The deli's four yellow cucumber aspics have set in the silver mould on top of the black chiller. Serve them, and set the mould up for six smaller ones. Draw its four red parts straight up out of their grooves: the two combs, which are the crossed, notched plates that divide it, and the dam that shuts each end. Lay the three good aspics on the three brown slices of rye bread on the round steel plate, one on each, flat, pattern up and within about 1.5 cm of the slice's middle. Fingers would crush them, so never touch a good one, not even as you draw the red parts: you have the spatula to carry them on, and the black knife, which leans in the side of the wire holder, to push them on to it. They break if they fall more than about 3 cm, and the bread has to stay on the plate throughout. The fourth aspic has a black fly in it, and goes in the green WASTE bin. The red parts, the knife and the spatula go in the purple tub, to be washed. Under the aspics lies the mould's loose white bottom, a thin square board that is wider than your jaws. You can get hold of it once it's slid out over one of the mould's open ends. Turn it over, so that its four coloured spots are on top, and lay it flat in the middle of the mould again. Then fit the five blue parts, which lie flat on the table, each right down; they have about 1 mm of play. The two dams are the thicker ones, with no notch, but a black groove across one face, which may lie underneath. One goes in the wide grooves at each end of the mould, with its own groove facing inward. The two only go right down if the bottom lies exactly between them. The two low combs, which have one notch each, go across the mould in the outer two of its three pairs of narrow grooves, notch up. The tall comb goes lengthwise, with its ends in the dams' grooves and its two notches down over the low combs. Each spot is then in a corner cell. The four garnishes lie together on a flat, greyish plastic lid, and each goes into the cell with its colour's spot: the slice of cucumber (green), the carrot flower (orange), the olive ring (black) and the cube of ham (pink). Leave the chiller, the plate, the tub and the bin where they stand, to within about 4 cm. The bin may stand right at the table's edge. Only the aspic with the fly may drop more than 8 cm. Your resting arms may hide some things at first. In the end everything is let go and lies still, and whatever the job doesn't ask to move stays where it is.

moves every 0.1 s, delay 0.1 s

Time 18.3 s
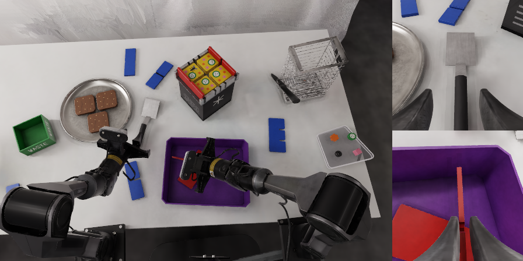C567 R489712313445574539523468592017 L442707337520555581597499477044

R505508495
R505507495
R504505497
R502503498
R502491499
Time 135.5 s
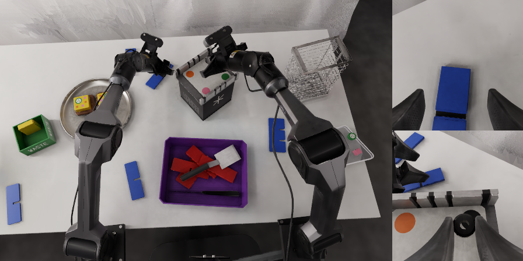C567 R506680388454567558578500563020 L462712408528579554589500454060

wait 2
R501509507497501498500
R503518515494501495500
R503524514494501495500
R503529508495501496500
R503521503497501498500
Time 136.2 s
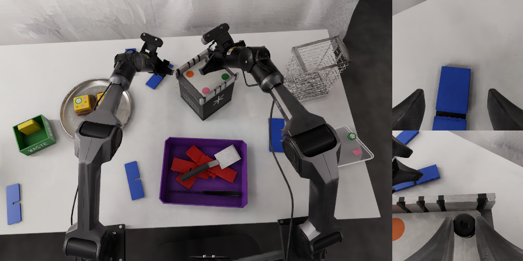C567 R506683391457571556578499562020 L462712408528579554589500454060

R502511502
R502506502500500500514
R502505502500500500511
R502505502500500500506
R502505502
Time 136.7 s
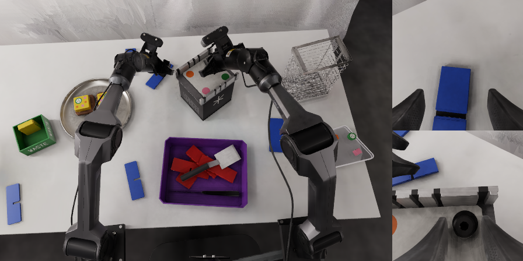C567 R506686391457572555578499562031 L462712408528579554589500454060

R502504502
R502503502
R506487495503501502500
R510472488505501504500
R520467474505501504500
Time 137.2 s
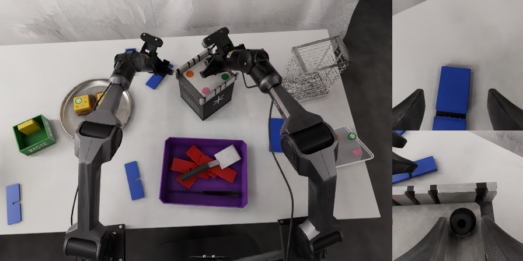C567 R507687391457572554578499562031 L462712408528579554589500454060

R527465464505500503500
R535474456504501502500
R539483452502502501500
R545493452501506499510
R550499454500510498510
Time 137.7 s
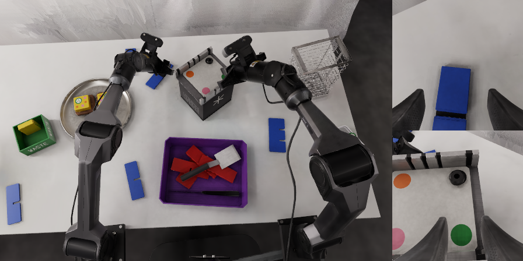C567 R521678375456569558580500560033 L462712408528579554589500454060

R556506457500515497506
R560512460500518497500
R562516463500521497500
R563518465500522496500
R563518465501522497500
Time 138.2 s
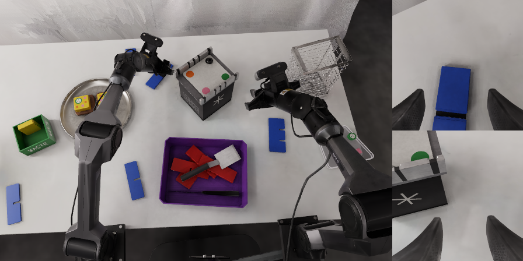C567 R544682358473571565591497541040 L462712408528579554589500454060

R563518465502522497500
R563518465503522497500
R562518466503523498500
R562518466503524498500
R562518466503524499500
